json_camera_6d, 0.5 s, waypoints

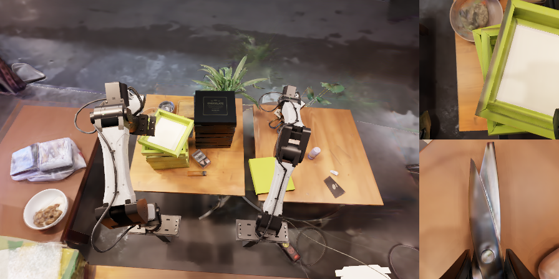R 401 -106 1184, 36 18 91, 67 63 -39, 27. L -250 -46 811, -1 4 100, 100 8 0, 98. Camera 1000, 3 -50 -86
{"right": {"position": [0.401, -0.106, 1.184], "rotation": [0.651, -0.751, -0.106, 0.667, 0.634, -0.392], "gripper": 0.027}, "left": {"position": [-0.250, -0.046, 0.811], "rotation": [0.079, -0.996, 0.043, 0.997, 0.079, 0.005], "gripper": 0.098}}

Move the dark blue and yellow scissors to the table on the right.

{"right": {"position": [0.398, -0.093, 1.217], "rotation": [0.653, -0.751, -0.097, 0.680, 0.637, -0.362], "gripper": 0.017}, "left": {"position": [-0.250, -0.046, 0.811], "rotation": [0.079, -0.996, 0.043, 0.997, 0.079, 0.005], "gripper": 0.098}}
